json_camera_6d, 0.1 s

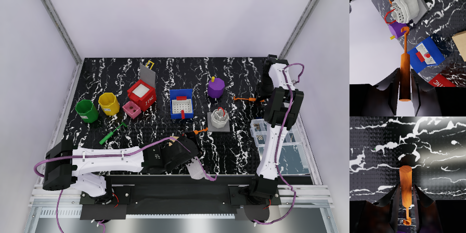R 426 -90 1126, 23 51 83, -12 86 -50, 16. L 65 76 837, 59 -19 79, -55 62 56, 16. Camera 952, -1 -51 -86
{"right": {"position": [0.426, -0.090, 1.126], "rotation": [0.967, -0.019, -0.255, -0.115, 0.857, -0.502], "gripper": 0.016}, "left": {"position": [0.065, 0.076, 0.837], "rotation": [0.594, 0.762, -0.259, -0.552, 0.620, 0.558], "gripper": 0.016}}

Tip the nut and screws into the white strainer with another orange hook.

{"right": {"position": [0.426, -0.088, 1.128], "rotation": [0.967, -0.018, -0.255, -0.117, 0.857, -0.503], "gripper": 0.000}, "left": {"position": [0.065, 0.076, 0.837], "rotation": [0.594, 0.761, -0.260, -0.552, 0.621, 0.557], "gripper": 0.000}}
